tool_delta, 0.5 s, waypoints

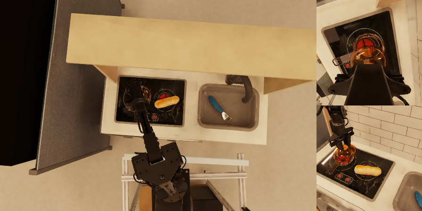R -74 828 107, -2 100 2, 34 -1 94, 24. Camera 914, -1 100 8, 100 1 0

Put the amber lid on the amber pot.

R517500518501498493488
